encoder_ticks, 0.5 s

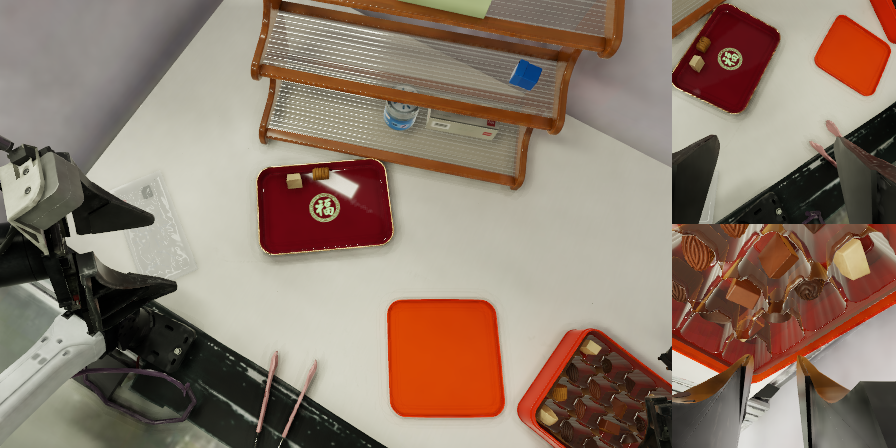R joints -27 100 75 -64 -5 -65, 258 -464 91, 7 7 -100, 59 -81 -1, 31. L joints -2 35 69 -68 35 5, 135 213 319, 71 -56 -44, -50 -83 24, 86. Camera 150 -2 761, 23 14 -96, 51 -86 0
1738,3181,2898,1324,1993,1309,31,2027,2447,2833,1279,2447,2108,86

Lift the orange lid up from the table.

1844,3076,2892,1283,1957,1437,30,2027,2447,2833,1279,2447,2108,86
